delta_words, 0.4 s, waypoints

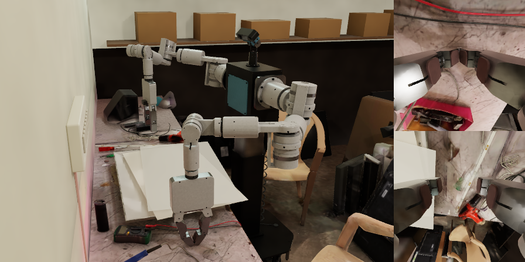R -275 728 2065, 0 100 1, -37 -1 93, 101. L -15 872 1151, 0 100 0, 97 -1 24, 15. Base. Camera 876, 0 34 94, 100 0 0

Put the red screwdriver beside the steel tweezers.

R right 0 tipaway 0 L right 0 open 1 B519500500
